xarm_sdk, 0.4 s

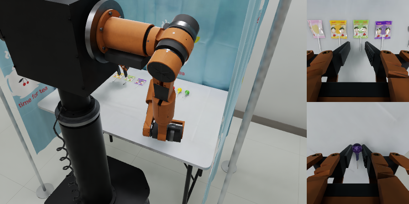R 339 -222 71, 11 -14 -98, -77 -64 1, 23. L 568 158 66, 26 -1 -97, -2 -100 0, 37. Camera -544 -562 902, 71 33 -63, 43 -90 1
right.set_servo_cartesian([338.5, -222.0, 71.0, 179.4, -10.3, -50.1])
right.set_gripper_position(273)
left.set_servo_cartesian([568.0, 157.8, 65.8, 179.7, -15.2, -0.8])
left.set_gripper_position(433)

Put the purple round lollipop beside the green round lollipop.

right.set_servo_cartesian([450.5, -249.0, 71.1, 179.5, -10.3, -31.3])
right.set_gripper_position(138)
left.set_servo_cartesian([568.1, 157.7, 65.9, 179.8, -15.1, -0.8])
left.set_gripper_position(444)
